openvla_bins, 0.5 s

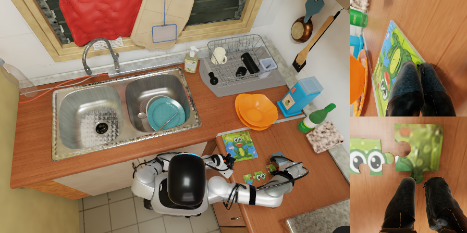R 473 275 968, -4 36 93, 96 -23 13, 12. L 289 218 1019, 88 6 47, -33 78 52, 0. Camera 1010, 2 -47 -88

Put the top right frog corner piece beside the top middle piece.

132 137 132 128 128 128 17 128 128 128 128 128 128 0
